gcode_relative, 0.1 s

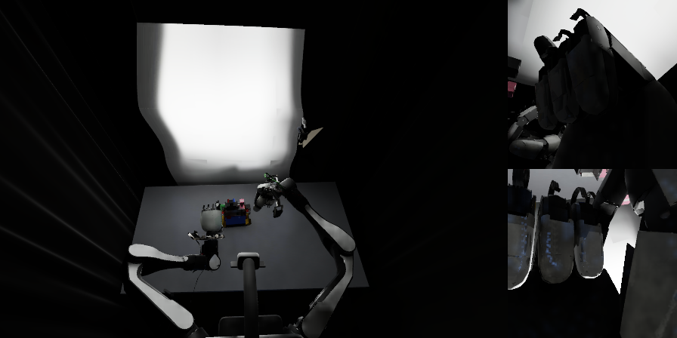R 475 -49 227, -40 76 -51, -78 1 63, 0, tips 32 86 70, 32 61 75, 25 75 10, 40 75 -2, 55 74 -17. L 466 135 191, 65 -48 -60, 72 11 69, 83, tips 28 -130 73, 31 -20 78, 16 -73 11, 30 -72 -4, 44 -72 -18. Camera -43 -9 1192, 62 -3 -79, -2 -100 3

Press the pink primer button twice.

T1 G91 G1 X8.6 Y8.3 Z2.0 A-0.6 B-1.1 C-0.2 S0.0
T2 G91 G1 X-3.9 Y-1.0 Z0.0 A-0.9 B1.8 C0.3 S94.5
T2 M100 (thumb) -0.3 -0.9 -0.1
